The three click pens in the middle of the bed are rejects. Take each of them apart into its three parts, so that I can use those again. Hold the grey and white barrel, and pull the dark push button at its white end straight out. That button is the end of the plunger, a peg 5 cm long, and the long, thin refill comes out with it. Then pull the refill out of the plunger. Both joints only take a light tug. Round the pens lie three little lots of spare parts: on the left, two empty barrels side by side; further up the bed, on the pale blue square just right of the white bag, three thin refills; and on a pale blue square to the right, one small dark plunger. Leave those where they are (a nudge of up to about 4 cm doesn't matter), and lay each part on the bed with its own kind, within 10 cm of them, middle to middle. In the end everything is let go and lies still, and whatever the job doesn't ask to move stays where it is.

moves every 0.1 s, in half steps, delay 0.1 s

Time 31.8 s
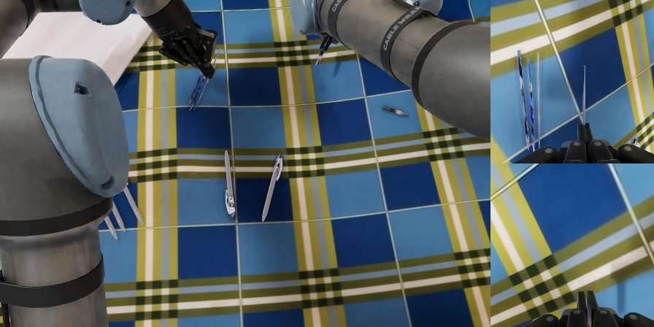C559 R550703437485598508592517464006 L485697414547587485583450474001

R719504406480504464495
R648500432485502476495
R595498455491502484495
R553498475495500491495
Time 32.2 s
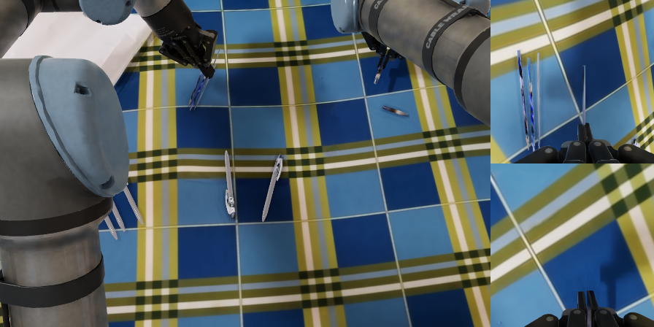C559 R574704427498600501592502462006 L485697414548587485583450474001

R526496487
R513496493
R506496497
R504496499
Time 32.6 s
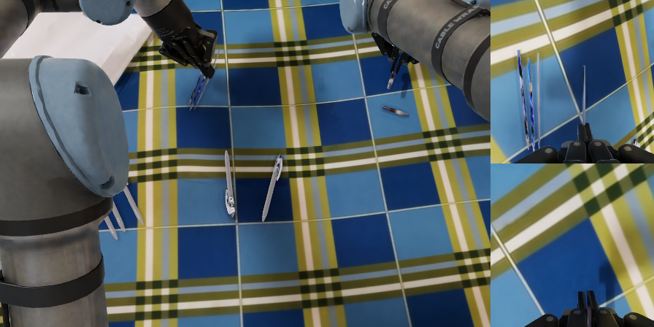C559 R578704426500600499592500462006 L485697414548587485583450474001

hold
hold
hold
hold
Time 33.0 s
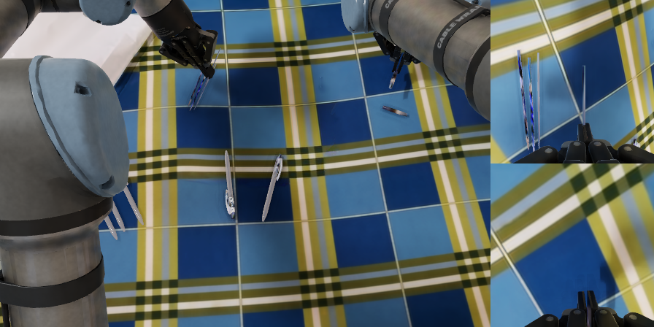C559 R578704425500600499593500462006 L485697414547587485583450474001

hold
R497502500 L501506501503500506499
R497506500 L501512501504500513499
R497510500 L503524503508500526499
R497514500 L503532506512500536499
R497518500 L504538507513500543499
R499522499 L505542509516500549499
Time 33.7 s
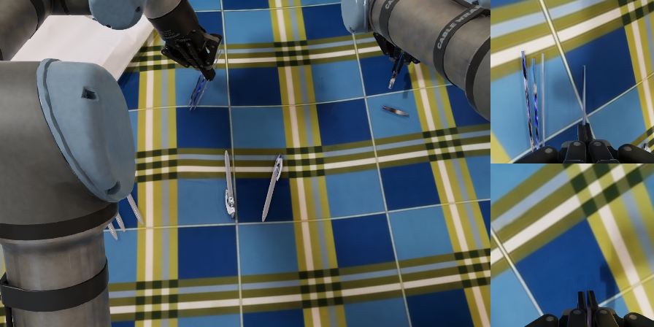C559 R578704426500600500593500462006 L485700415538592488588461472001

R499524499 L505544509517500550499
R499524499 L505548509517500553499
R499524499 L505550509517500550499
R499524499 L505550509516500549499
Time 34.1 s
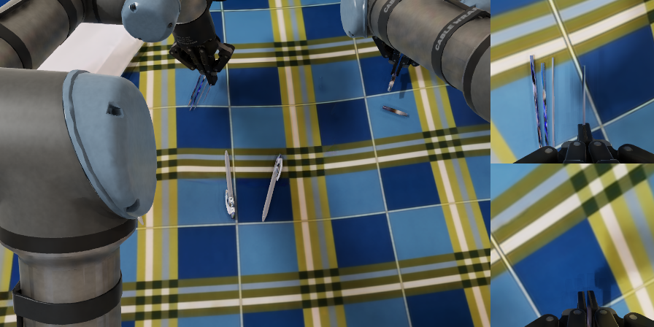C559 R578706426500600500592500462006 L486705416517598495594482470001

R499524499 L504546507512500539499
R499524499 L503540506508500529499
R500522500500500500514 L500534503505500517514
R500520500500500500511 L501526501503500509511
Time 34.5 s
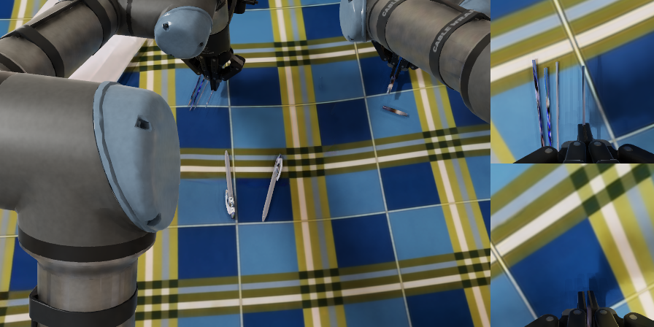C559 R578709425500600500592500462006 L486710417502600499595498470001

R500516500500500500511 L500518500501500504511
R499512499500500500511 L500514500500500503511
R499504499500500500506 L499504499499500501507
R499496499 L499496499
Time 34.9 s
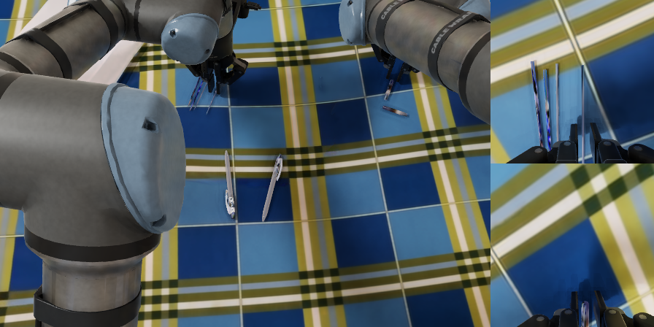C559 R578710426500600500592500462017 L486712417501600500595500470013

R499484499501500504507 L500484500499500501520
R497472500504500510507 L500474500500500500520
R497466500509500524507 L500468500500500500520
R499462501516500537508 L501462501500500500520
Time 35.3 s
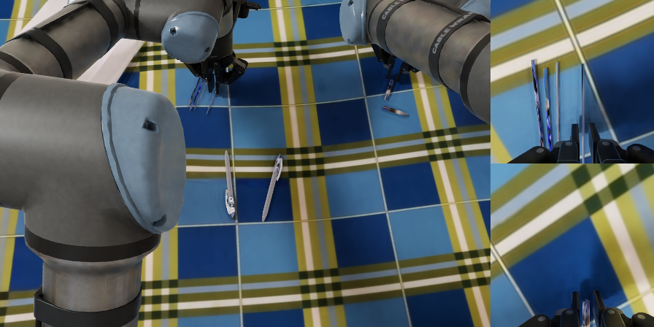C559 R578708425497600501592503462020 L486710417500600500595500470019

R497462503520500547500 L501462501500500500513
R497462503524500554500 L501464501
R496462504525500559500 L501464501
R496462504527500560500 L500466500
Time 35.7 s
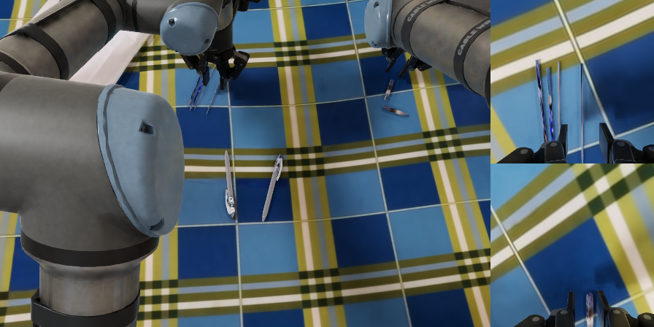C559 R577704426478597509590524463024 L486706417500600499595500470033

R497466503523500553500 L500470500
R499470501520500544500 L500474500
R500478500512500530500 L501482501
R500486500508500517500 L501488501
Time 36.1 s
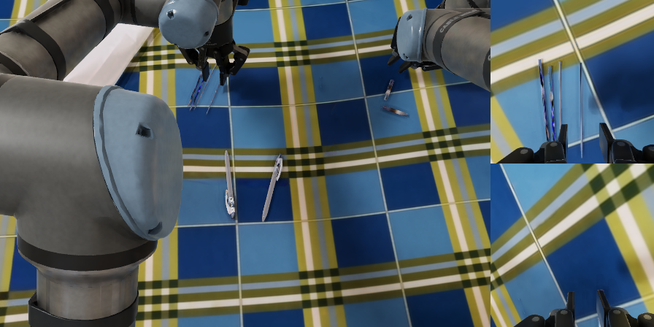C559 R577701426458589518582546466024 L486703417500600499595500470033

R500494500504500510500 L501492501
L501494501
L500496500
hold
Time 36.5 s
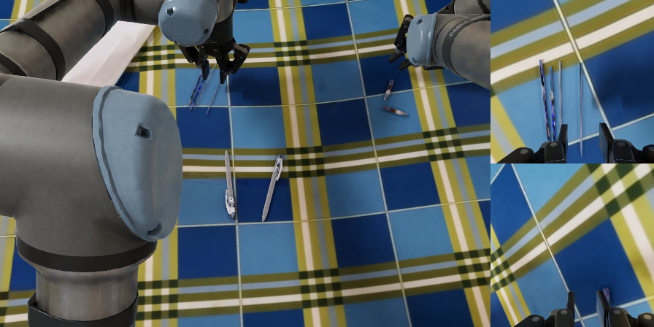C559 R577699426454587519580550467024 L486702417500600499595500470033

hold
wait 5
L510498485
L540490446500498500500
L578478385500494500500
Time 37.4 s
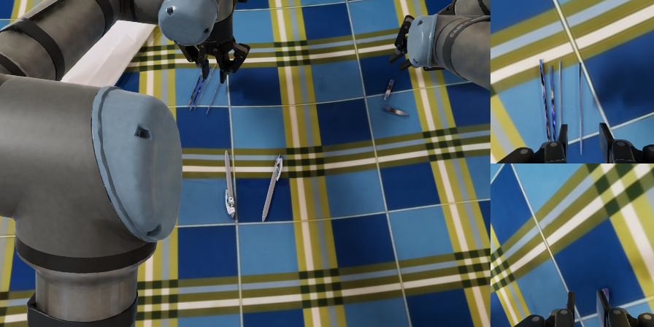C559 R577700426454587519580550467024 L487702416500600500595500470033

L613470316500492500500
L633464253500490500500
L608472291500492500500
L601476264500490500500
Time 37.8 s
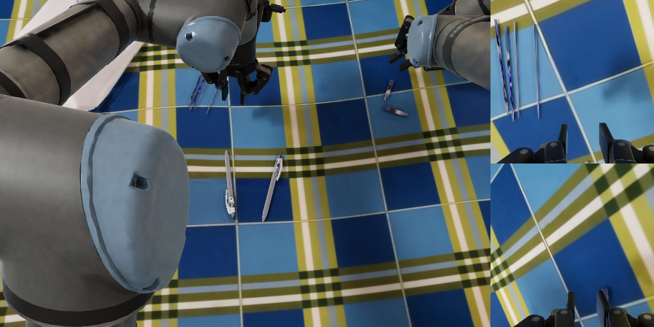C559 R577700426454587519580550467024 L501698394500600500596500473033

L587482255500490500500
L563488305500492500500
L552492310500494500500
L535496351
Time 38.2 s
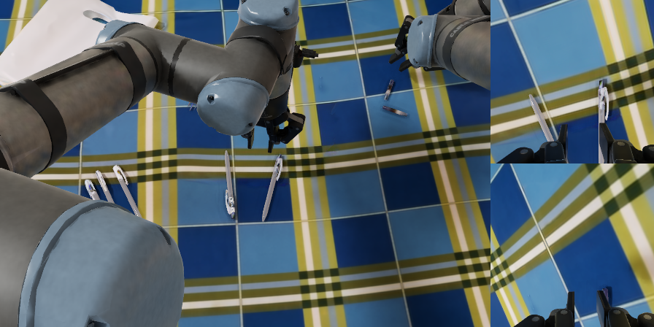C559 R577700426454587519580550467024 L510696368500600500597500477033

L524500395
L515500434
L508500465
L503500483
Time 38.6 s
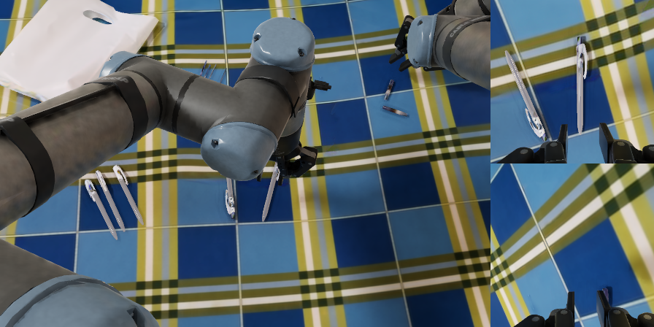C559 R577700426454587519580550467024 L513696356500600499597500477033

L502500493
hold
hold
hold
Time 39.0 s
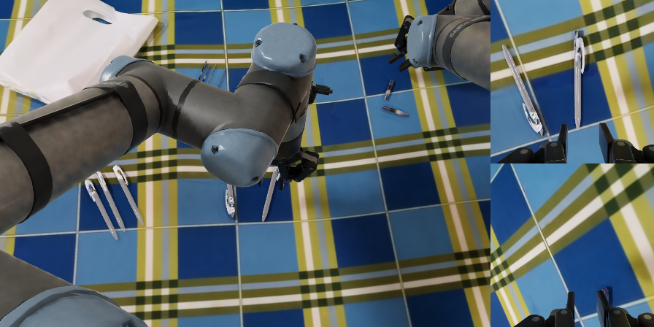C559 R577700426454587519580550467024 L513696355500600500597500477033

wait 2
L500506503
L500512506
L500522508
L500534511
L500542514
L500546517
L500548517
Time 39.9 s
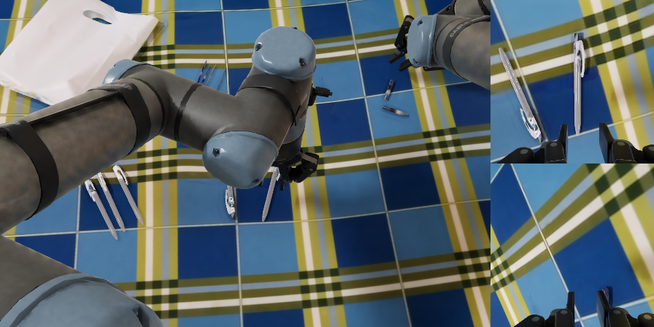C559 R577700426454587519580550467024 L513699356500600500597500477033

L500550517
L500550517
L500550517
L500550517
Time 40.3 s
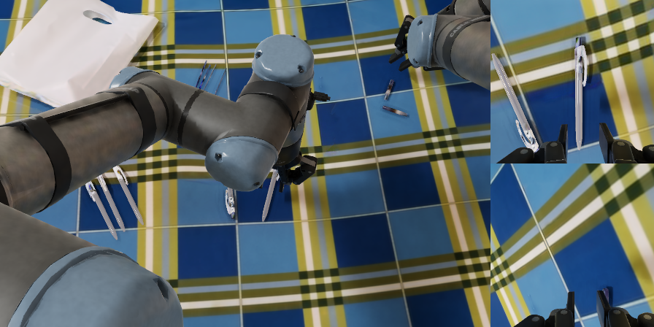C559 R577700426454587519580550467024 L513705358500600500597500477033

L500550517
L498550513
L498548510
L498538507
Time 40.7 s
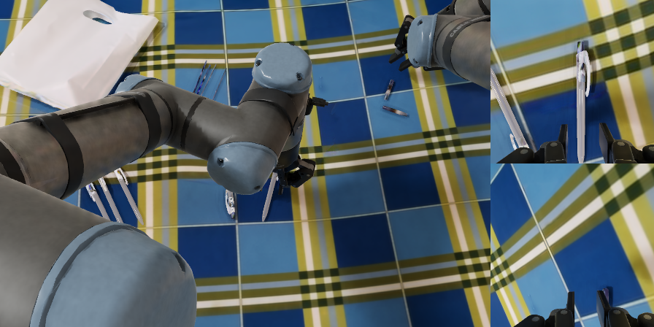C559 R577700426454587519580550467024 L514710360500600500597500477033

L498532504
L499528501
L499524501
L499522499
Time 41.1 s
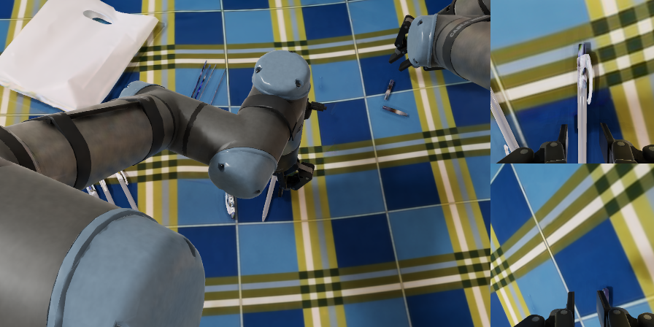C559 R577700426454587519580550467024 L514714360500600500597500477033

L499518499
L499516499
L499510499500502500468
L497506500500502500468
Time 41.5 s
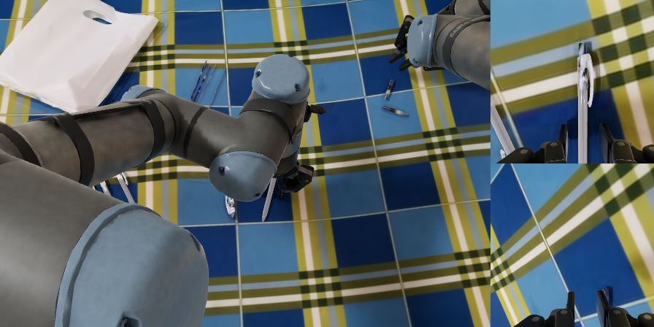C559 R577700426454587519580550467024 L514716360500600500597500477033

L497504500500502500468
L497504500
L497504500500500500475
L500504500500500500491
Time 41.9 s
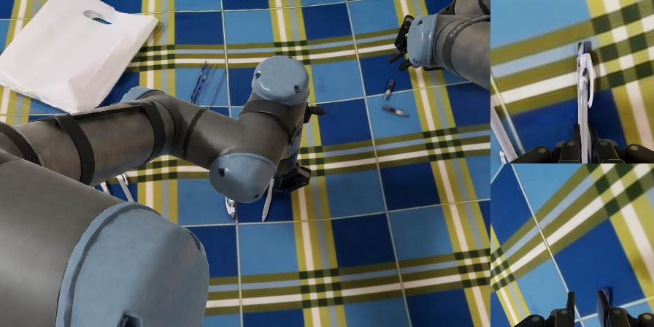C559 R577700426454587519580550467024 L514716360500600500597500477007

L500496500500500500493
L500490500500500500493
L499478499500500500493
L499466499
L499466501
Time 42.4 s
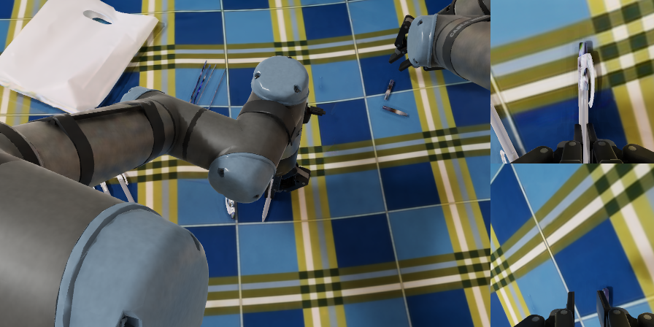C559 R577700426454587519580550467024 L513715360500600500597500477007

L500460503
L501456501
L501462501
L501464501
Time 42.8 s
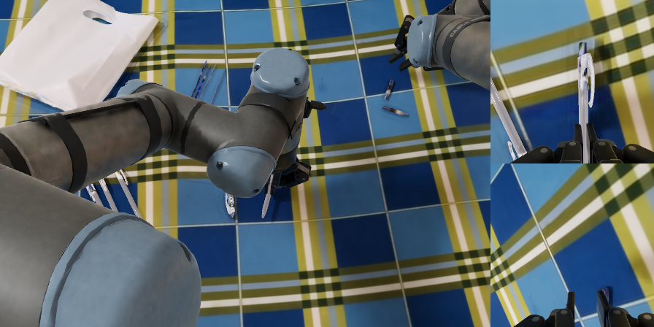C559 R577700426454587519580550467024 L513711360500600500597500477007

L501468501
L501476501
L501482501
L501488501
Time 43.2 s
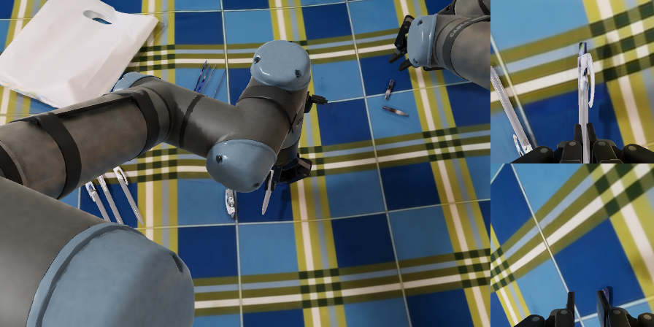C559 R577700426454587519580550467024 L513708360500600500597500477007

L501492501
L501494501
L501496501
hold
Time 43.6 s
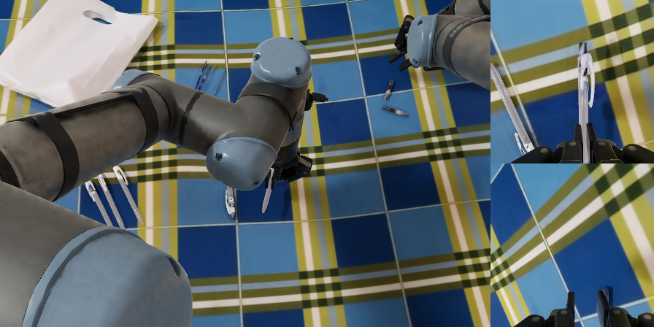C559 R577700426454587519580550467024 L513707360500600500597500477007

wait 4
L490504507499500499493
L461508526492498491493
L418512550484496480493
L368514578477494467493
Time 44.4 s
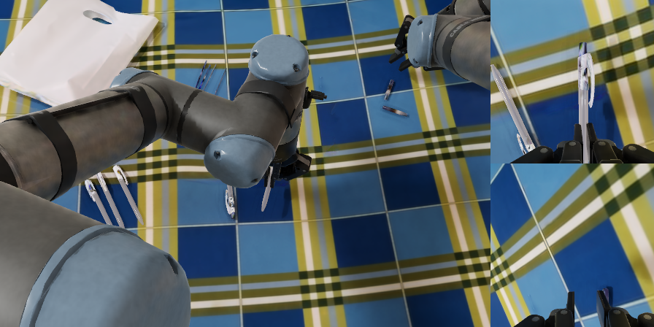C559 R577700426454587519580550467024 L512707361502600499597498477007

L322510600474490453493
L287502613479488440493
L268492615486484433493
L316492588493488446493
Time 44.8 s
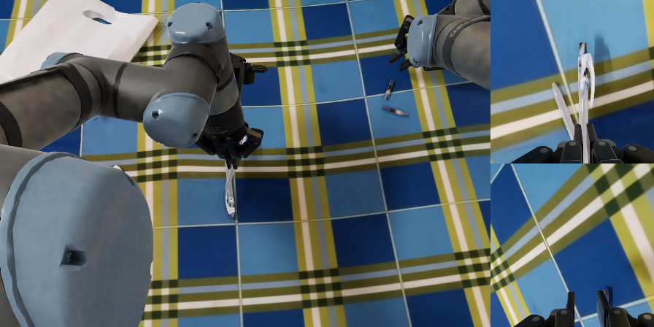C559 R577700426454587519580550467024 L490708374523597489595476482007

L321484581500486448493
L338482568506486453493
L364484554507488463493
L403488537505490473493
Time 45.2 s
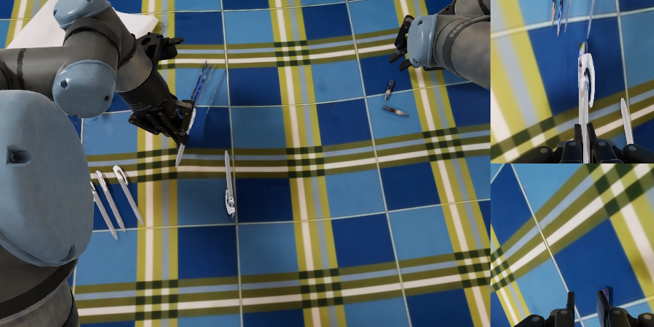C559 R577700426454587519580550467024 L471706383541591490590458487007

L439492522503494483493
L467498512502496490493
L483500505
L491502503
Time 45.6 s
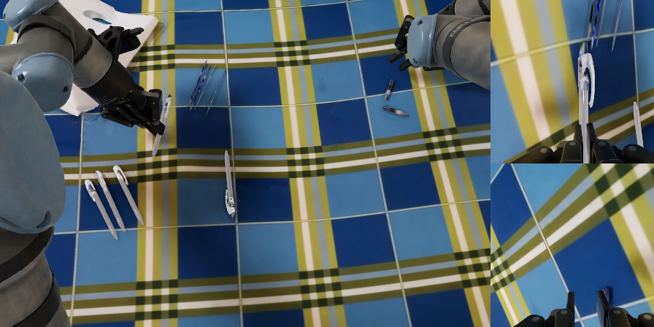C559 R577700426454587519580550467024 L462705386549587493586450489007

L496502501
hold
hold
hold
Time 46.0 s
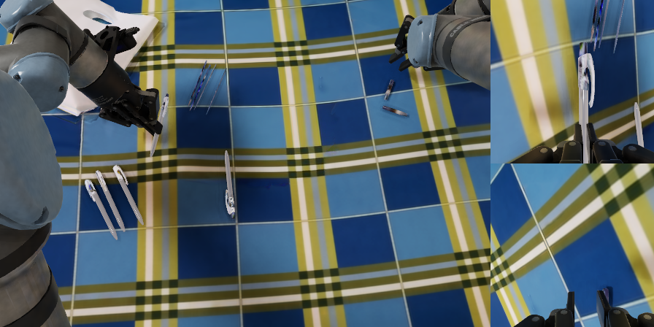C559 R577700426454587519580550467024 L461705387550586494586449489007

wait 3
R476500504500498500500
R411498510499494499500
R314496516499486499500
R207492513500478497500
R241496508500482497500
R171494487501476499500
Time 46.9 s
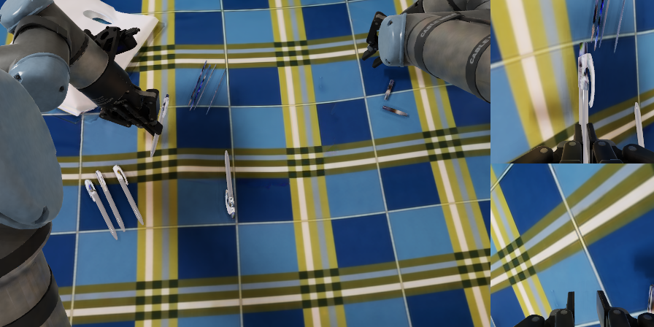C559 R558699428453587517582549471024 L461705387550586493586449489007

R250496483500482500500
R184494457500478500500
R258496462500484500500
R201494431500480500500
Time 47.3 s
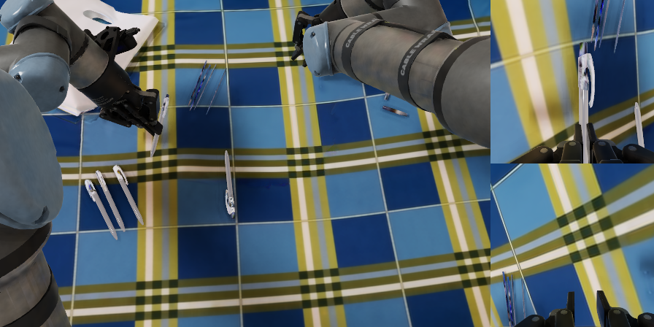C559 R519698425452587512584549479024 L461705387550586493586449489007

R272494443500484500500
R236494416501482501500
R304496432501486501500
R293494418500486503500
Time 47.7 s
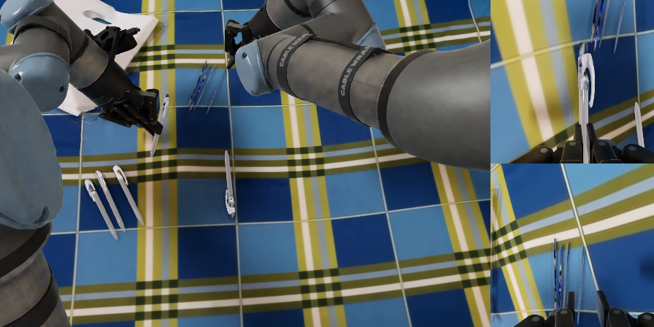C559 R489697417451587509586549485024 L461705387550586493586450489007

R328496426500488503500
R371498443499492501500
R418500462
R454500480
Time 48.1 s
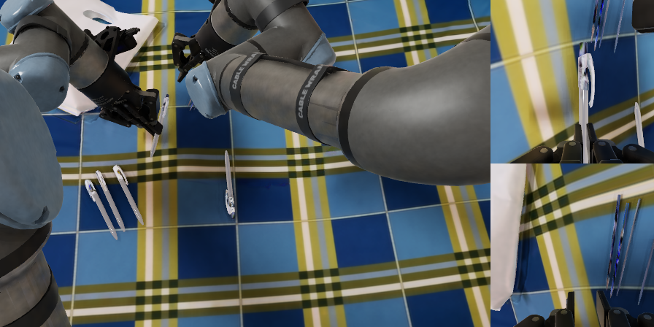C559 R471696409450587507586550489024 L461705387550586493586449489007

R476502489
R487502495
R494502497
hold
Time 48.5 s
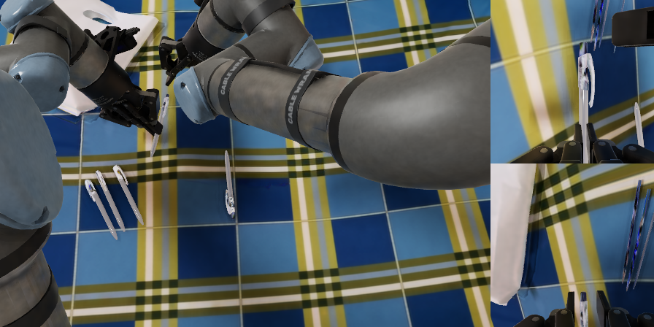C559 R468696408450587506586550489024 L461705387550586494586449489007

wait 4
R499506501
R496510501
R490520504
R484528504
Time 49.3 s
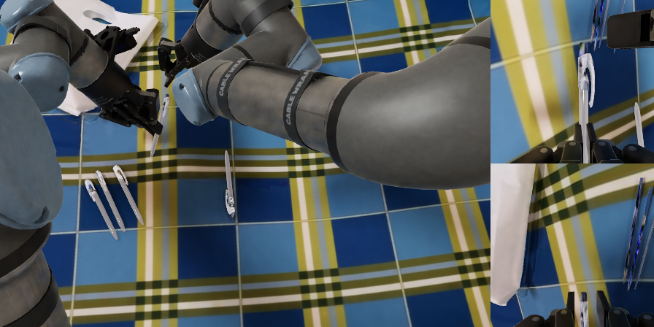C559 R468697408450587506586550489024 L461705387550586494586449489007

R482534504
R479536504
R480532502
R483528502
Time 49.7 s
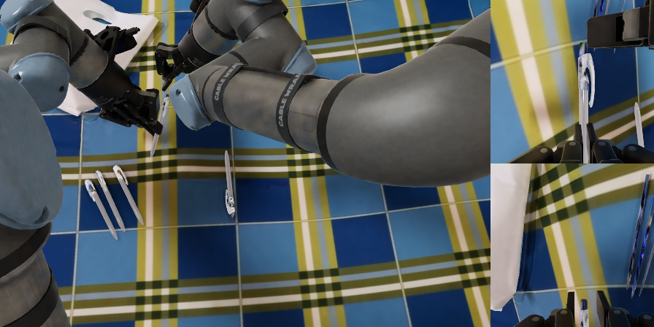C559 R465701408450587506586550489024 L461705387550586494586449489007

R487520501
R490514501
R494508500500500500476
R497504500500500500476
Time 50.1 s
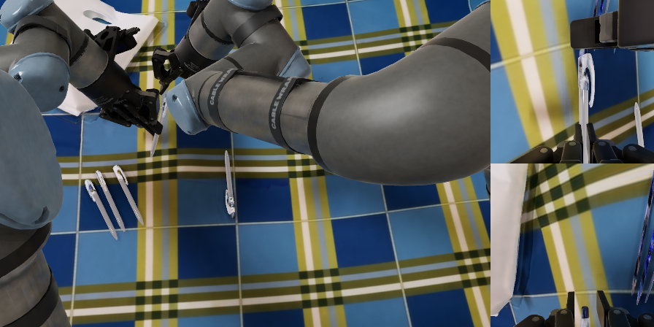C559 R464704409450587506586550489024 L461705387550586494586449489007

R499500501500500500476
R500500500
R499500501500500500485 L501500499
R500500500500500500495 L500500497
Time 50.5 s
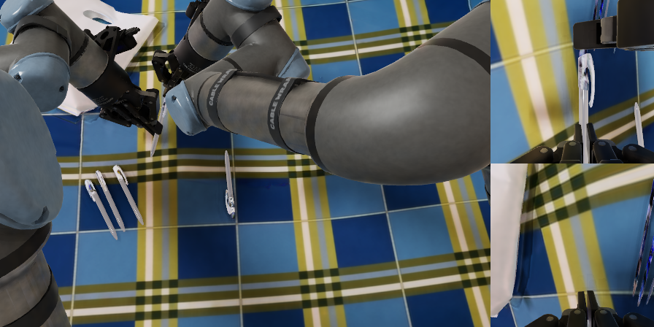C559 R464704409450587506586550489006 L461705387550586494586449489007

R500500506500500500495 L500500494
R501500507500500500495 L499500490
R502500517 L499500482
R505500526 L498500472
R506500536 L497500465
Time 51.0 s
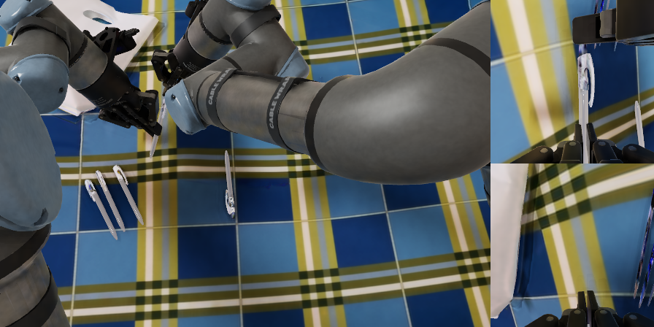C559 R464704410450587506586550489006 L461705385550586494586450489007

R507500543 L496500457
R509500547 L496500455
R510500548 L494500453
R510500548 L494500453
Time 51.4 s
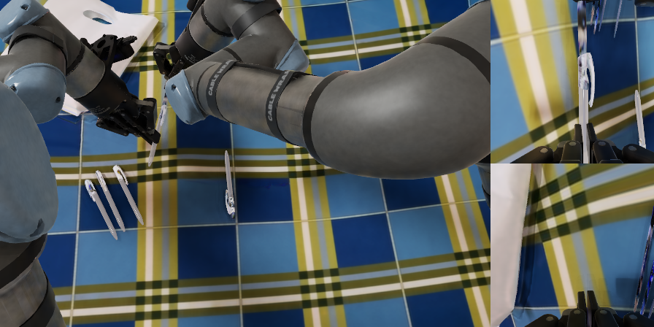C559 R464704414450587506586550489006 L461705381550586493586449489007

R510500548 L493500452
R509500550 L493500452
R509500550 L493500452
R509500550 L493502452500498503493
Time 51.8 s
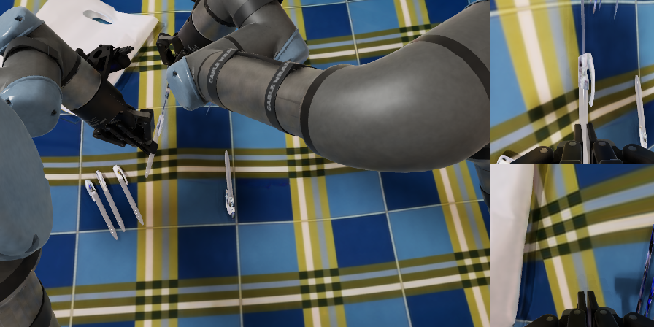C559 R465704421450587506586550489006 L460705374550586493586449489007

R509500550 L493502452500496506493
R513502546 L493504457498484516493
R517502542 L491506462497474523493
R526502533500504500495 L492508466493464531493
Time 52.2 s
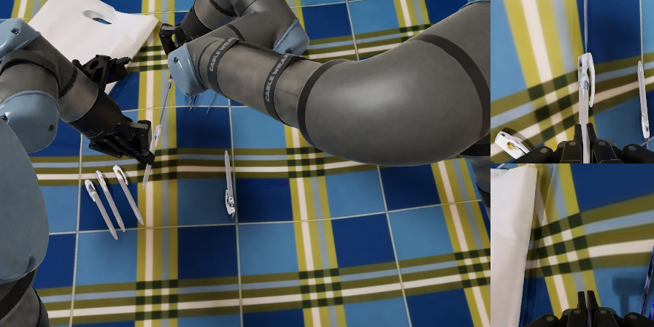C559 R466704426450587506586550489006 L459705369547588495588453493007

R532502525 L492508469493456537493
R539502518500506500495 L494508470493452539493
R543502514500508500495 L492508471493450542493
R545502513500508500495 L494508473493448542493
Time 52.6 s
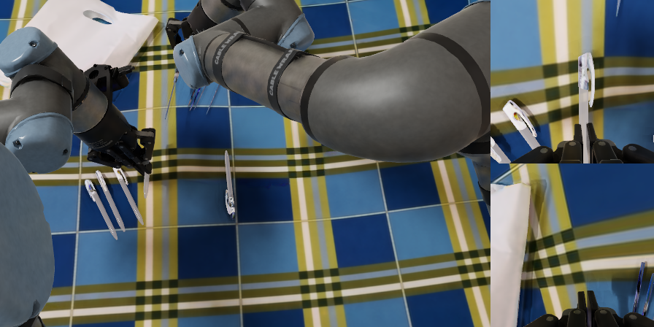C559 R469704429451587507586550487006 L458706365534594499594467510007

R546500511500508500495 L492508471492448544493
R546496511500508500495 L492508471492448544493
R546496511500508500495 L492508471493448545493
R546496511500510500495 L495512474493452539493
